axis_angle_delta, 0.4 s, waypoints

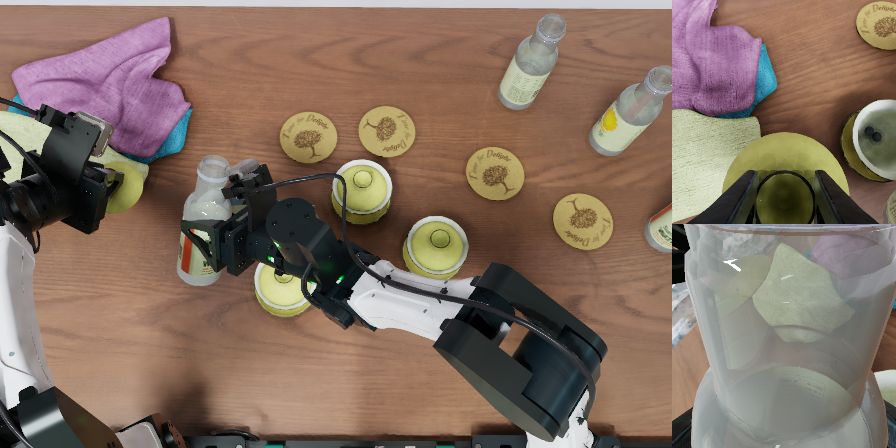R 310 206 140, 43 86 -28, 67 -51 -54, 61. L 348 326 191, 61 -30 -74, -44 -90 0, 27. Camera 23 45 913, 34 -2 -94, 0 -100 2

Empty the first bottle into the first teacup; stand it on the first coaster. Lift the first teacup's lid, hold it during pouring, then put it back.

right position: 4.2 -2.6 4.9; rotation: -0.10 -0.79 0.60 16.3; gripper: 4.9
left position: -0.9 -3.2 -1.6; rotation: -0.05 0.25 0.97 4.4; gripper: 1.5
